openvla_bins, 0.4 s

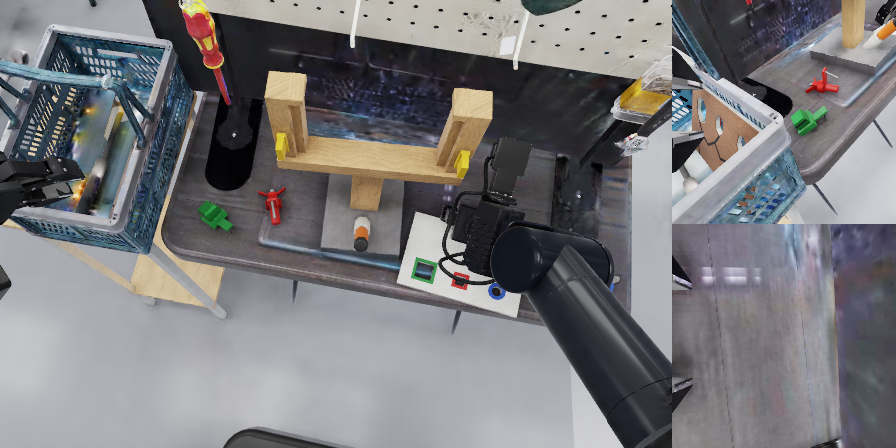R 224 -9 898, 14 -14 98, 96 27 -9, 65. L -350 -57 714, 54 -20 82, -65 51 56, 32. Camera 857, 0 -33 -94

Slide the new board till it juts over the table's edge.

121 145 123 103 117 116 154 130 141 118 129 163 82 77
